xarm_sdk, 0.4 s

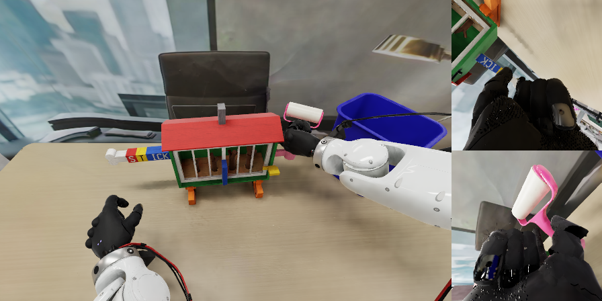R 653 -221 185, 83 -38 -40, -42 -91 -2, 34, tips -27 -130 205, -20 -168 199, -21 -125 110, -6 -125 109, 8 -117 98. L 429 230 138, 91 -27 -32, 26 96 -6, 22, tips -12 128 204, -3 157 196, -19 123 108, -9 124 94, 8 116 92. Camera 166 -8 612, 69 1 -72, 1 -100 0
right.set_servo_cartesian([653.1, -220.6, 185.0, -176.8, -66.3, -27.9])
right.set_gripper_position(303)
right.move_thumb(-26.9, -129.5, 205.1)
right.move_index(-20.4, -168.4, 199.4)
right.move_middle(-20.9, -124.9, 110.5)
right.move_ring(-5.8, -125.1, 109.4)
right.move_little(8.0, -117.4, 98.2)
left.set_servo_cartesian([429.2, 230.4, 138.0, -169.0, 71.2, 175.4])
left.set_gripper_position(202)
left.move_thumb(-12.4, 128.1, 204.2)
left.move_index(-2.7, 156.6, 196.4)
left.move_middle(-19.3, 123.0, 108.0)
left.move_ring(-9.0, 124.1, 93.6)
left.move_little(7.5, 115.6, 92.4)

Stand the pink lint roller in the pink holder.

right.set_servo_cartesian([620.9, -224.7, 188.2, -176.9, -66.3, -27.9])
right.set_gripper_position(340)
right.move_thumb(-26.6, -129.7, 205.0)
right.move_index(-20.2, -168.2, 199.2)
left.set_servo_cartesian([429.2, 230.4, 137.8, -168.9, 71.2, 175.4])
left.set_gripper_position(216)
left.move_thumb(-12.2, 128.2, 204.1)
left.move_index(-2.6, 156.4, 196.2)
left.move_ring(-9.1, 124.2, 93.6)
